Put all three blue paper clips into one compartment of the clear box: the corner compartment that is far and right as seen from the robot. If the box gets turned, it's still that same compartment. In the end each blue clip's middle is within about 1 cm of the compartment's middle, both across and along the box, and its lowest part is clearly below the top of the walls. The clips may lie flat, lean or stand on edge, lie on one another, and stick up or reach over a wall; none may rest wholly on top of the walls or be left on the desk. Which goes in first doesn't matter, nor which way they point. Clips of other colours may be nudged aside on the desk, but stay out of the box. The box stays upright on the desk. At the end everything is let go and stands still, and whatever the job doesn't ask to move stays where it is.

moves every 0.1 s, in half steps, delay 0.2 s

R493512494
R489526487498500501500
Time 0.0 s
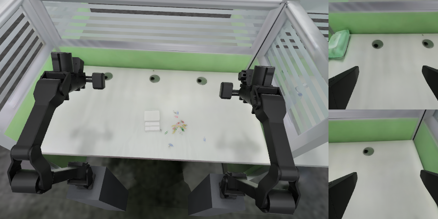C557 R581638369507562578600497494086 L423639379502563578600501496087

R476550475484500502492
R470566466474502504492
R459592453461502504479
R455610449455502504484
R454618445451502506473
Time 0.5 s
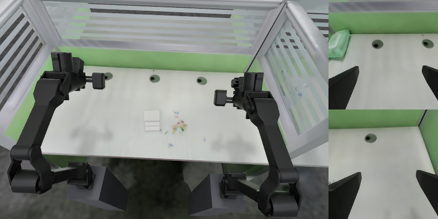C557 R577647364506570572600497494075 L423639379502563578600501496087

R454618445451502506490
R454618447451502506472
R455620449451502506490
R459612453455502506486
R463604458459502505500
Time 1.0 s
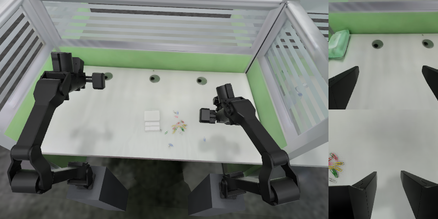C557 R564678350503594534600499493023 L423639379502563578600501496087

R471584468467502504500
R477570474472502504500
R485544484482500503500
R492528490490500502500
R497512497
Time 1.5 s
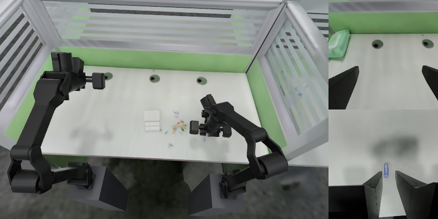C557 R557700341500600504600500491017 L423639379502563578600501496087

R499506498
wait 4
R501502502
R501506502
R503508501
R502510499
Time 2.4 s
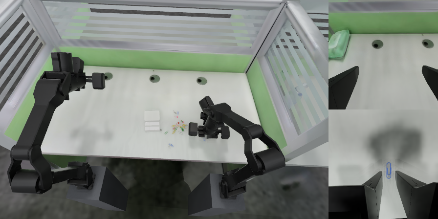C557 R556703341499600501600501491017 L423639379502563578600501496087

R502510499
R500508500
R500508500
R500510500
R500508500
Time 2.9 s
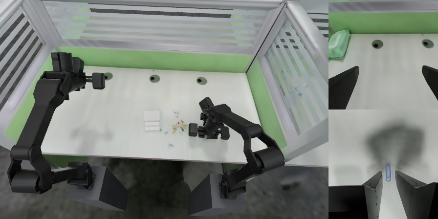C557 R557705341499600501600501491017 L423639379502563578600501496087

R500508500
R500508500
R500510500
R500508500
R500500500
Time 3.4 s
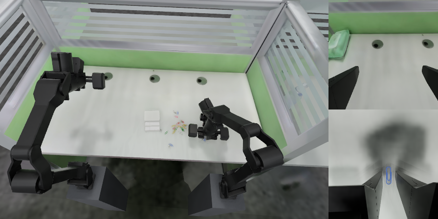C557 R557707341499600501600501491017 L423639379502563578600501496087

R500500500
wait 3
R500500500
R500500500500500500489
R501500502500500500489
hold
hold
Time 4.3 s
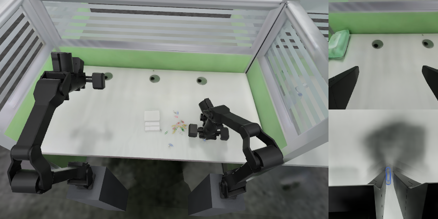C557 R557707341500600501600500491007 L423639379502563578600501496087

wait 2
R500490500
R499482498
R494460502
R489442504
R491458505
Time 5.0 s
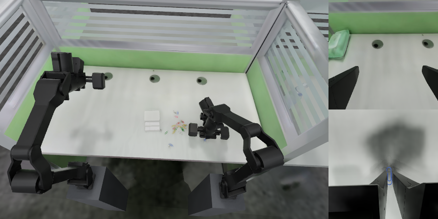C557 R556705341499600501600501491005 L423639379502563578600501496087

R496486501
hold
hold
hold
R486494503502498499500
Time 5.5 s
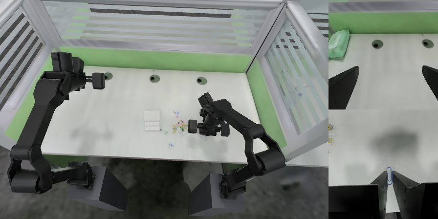C557 R555699342499600501600501491005 L423639379502563578600501496087

R475490507502496499500
R446480516508482503500
R424476524513468506500
R392474532519454506500
R376474538524446506500
R367478539524444508500
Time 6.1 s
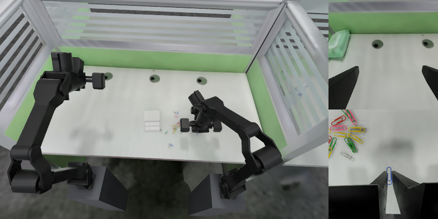C557 R542695345496600507600503507005 L423639379502563578600501496087

R368482541524444508500
R373492537522446507500
R383498536522450507500
R408506528517460504500
R425508522514468503500
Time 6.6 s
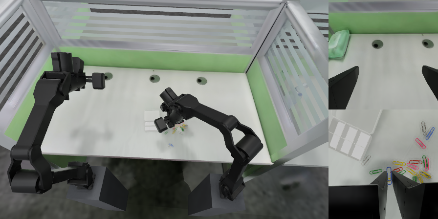C557 R510692354483596521585503553005 L423639379502563578600501496087

R452510514510480503500
R469506509507488502500
R487504505503494501500
R497500503
hold
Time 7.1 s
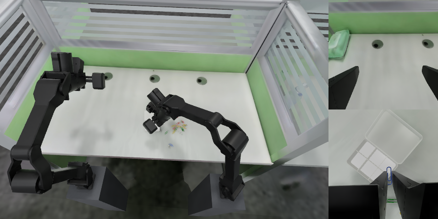C557 R496694358476594525572500569005 L423639379502563578600501496087

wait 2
R497504503
R494506507
R491514510
R490520512
R493526509
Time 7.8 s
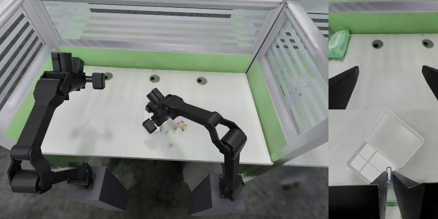C557 R495695359475594525572500570005 L423639379502563578600501496087

R496526506
R499518503
R500512500
R500506500
R500504500
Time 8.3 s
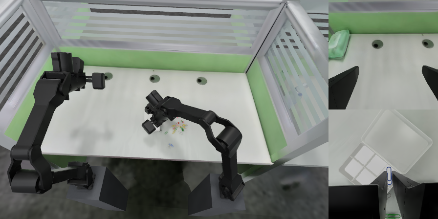C557 R494701361475594526572500570005 L423639379502563578600501496087

R500500500500502500507
R500498500500502500507
hold
hold
hold
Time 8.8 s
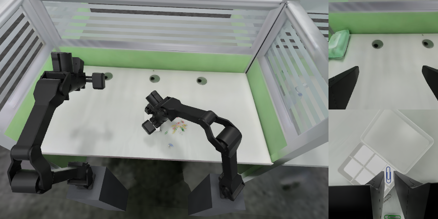C557 R494701361475593526572500570012 L423639379502563578600501496087

hold
R501486497499498498500
R503474497497498497500
R518460474493494492506
R531458452489490487506
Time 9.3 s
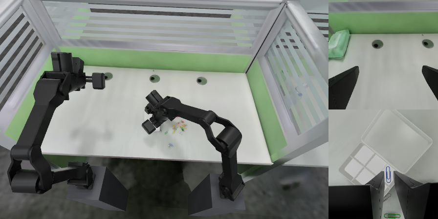C557 R494700360476594525572500570012 L423639379502563578600501496087

R554480422484484480500
R567502404481482477500
R568526402481482477500
R562534410481482479500
R549536430485486482500
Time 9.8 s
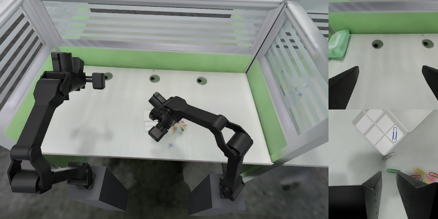C557 R505694344488599511563499577018 L423639379502563578600501496087

R539532445488490485500
R523522466492494490500
R515516477495494493500
R507508491
R503504497
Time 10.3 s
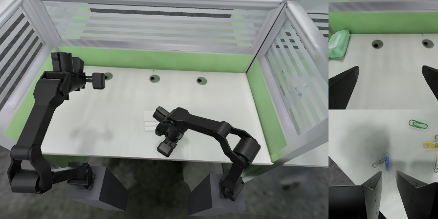C557 R515701330499600500556501583018 L423639379502563578600501496087

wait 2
R499502503
R499506503500496500500
R500508504
R499506503
R499506503500498500500
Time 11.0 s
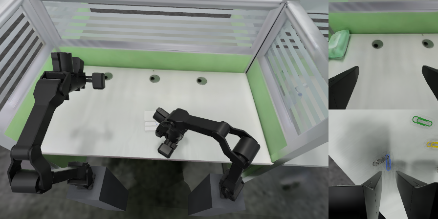C557 R515702329500600500554501584018 L423639379502563578600501496087

R499506503500496500500
R501510502500494500500
R501506502
R500508500
R501508502
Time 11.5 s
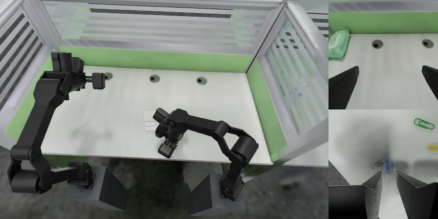C557 R515704330499600500551501586018 L423639379502563578600501496087

R500510500
R502506499
R502504499
R502508499
R500508500
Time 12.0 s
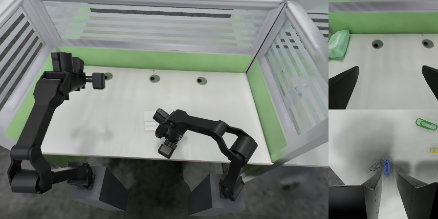C557 R515706330499600500551501586018 L423639379502563578600501496087

R500508500
R500508500
R502510499
R502510499
R500500500
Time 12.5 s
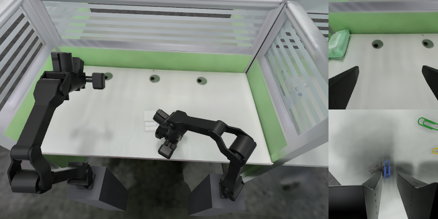C557 R515707330499600500551501586018 L423639379502563578600501496087

R500500500
hold
hold
hold
R500500500
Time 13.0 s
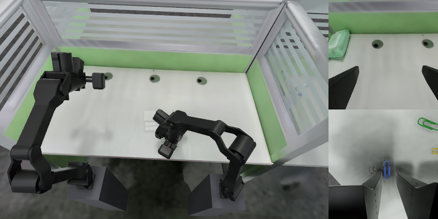C557 R515707331500600500551500586018 L423639379502563578600501496087

R500500500500500500488
R500500500501500502488
hold
hold
hold
hold
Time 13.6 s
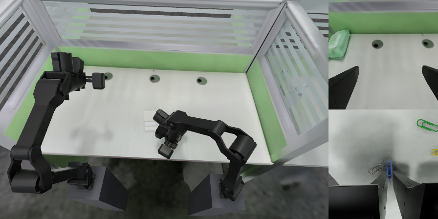C557 R515707331499600500551500586005 L423639379502563578600501496087

R502492499
R502484499
R494458507
R492440512
R493458509
R497486503
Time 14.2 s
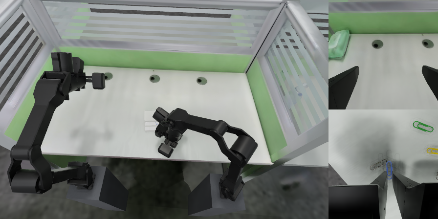C557 R514702331499600500551501586005 L423639379502563578600501496087

hold
hold
hold
R493492511503502501500
R486484520503504501500
R473474542504512505500
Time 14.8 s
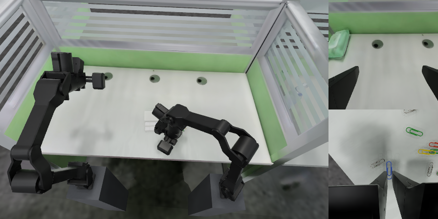C557 R514699332499600500551501586005 L423639379502563578600501496087

R464470556505520509500
R453472573509526512500
R447478582511528511500
R450490572508524510500
R462500559507518508500
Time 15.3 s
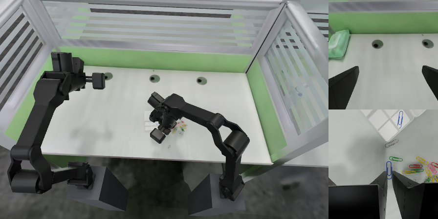C557 R505693345493600505562500578005 L423639379502563578600501496087

R475508537504512505500
R485510523503508503500
R493506511
R498502505
hold
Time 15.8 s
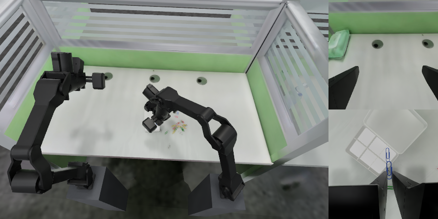C557 R498694356489599511572500570005 L423639379502563578600501496087

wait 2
R497502503
R495506508
R490514512
R489520515
R492524512
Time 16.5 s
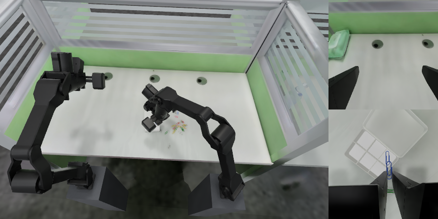C557 R497695357489599511572500570005 L423639379502563578600501496087

R495526508
R497520503
R501514502
R501506502
R500504500
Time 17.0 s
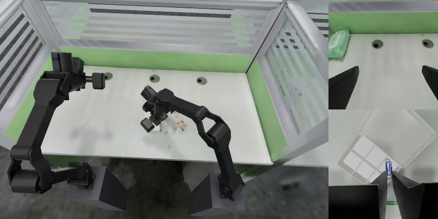C557 R496700359489599511572500570005 L423639379502563578600501496087

R500502500500502500507
R500500500500502500507
hold
hold
hold
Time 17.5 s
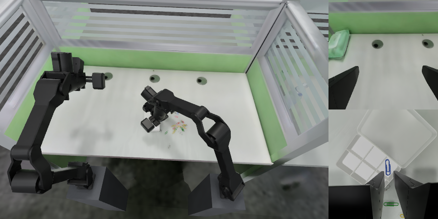C557 R496701359489599511572500569012 L423639379502563578600501496087

hold
R503488501498504501500
R503476501498506501500
R520462514496524500506
R540456526493540498506
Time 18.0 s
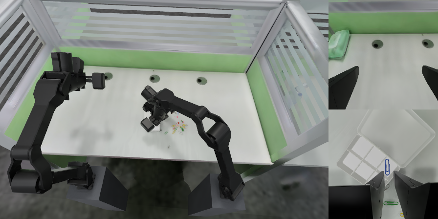C557 R496700360490599511573500568012 L423639379502563578600501496087

R569474547489556498500
R585500556486564497500
R586520557486564497500
R579528551488560496500
R560532539490548497500
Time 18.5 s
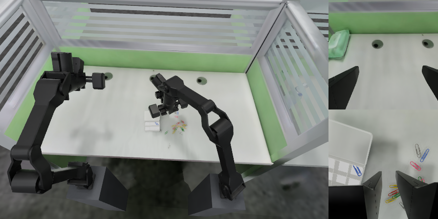C557 R508694368495600507592502538018 L423639379502563578600501496087

R548530531492540497500
R529522519495526498500
R517514511496516500500
R506506504498508501500
hold
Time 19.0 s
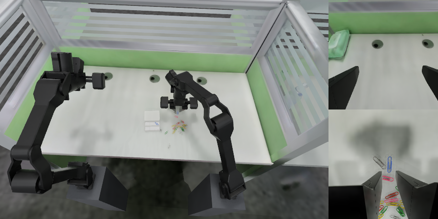C557 R523701378500600500600500498018 L423639379502563578600501496087

hold
hold
hold
R501500504
R502502506
R500502511
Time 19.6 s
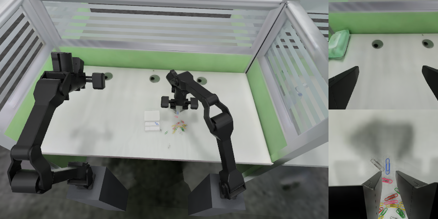C557 R524702378500600499600500496018 L423639379502563578600501496087

R501504508
R501504508
R501504508
R501504508
R501502508500502500500
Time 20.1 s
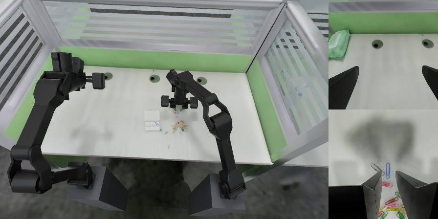C557 R524703380500600499600500496018 L423639379502563578600501496087

R501504508
R498506507
R501506508
R500506506
R500506504
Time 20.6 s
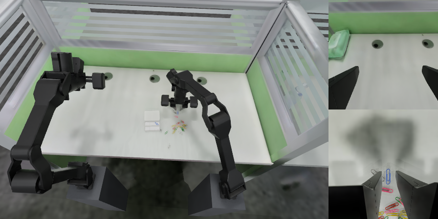C557 R524704382500600499600500495018 L423639379502563578600501496087

R500508504
R500508504
R501506504
R501508502
R501508502
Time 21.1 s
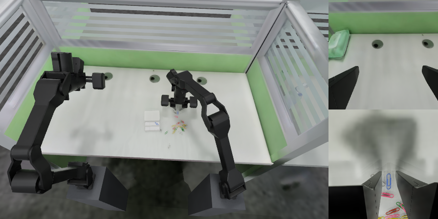C557 R524706383500600499600500495018 L423639379502563578600501496087

R500508500
R500508500
R500508500
R500508500
R500510500
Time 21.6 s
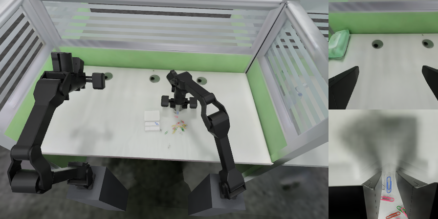C557 R524707383500600499600500495018 L423639379502563578600501496087

R500500500
R500500500
hold
hold
R501502497500500500494
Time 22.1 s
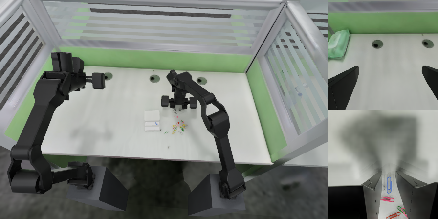C557 R524707383500600499600500495018 L423639379502563578600501496087

R500500496500500500494
R502500489
R503500484
R502502489
R502502495
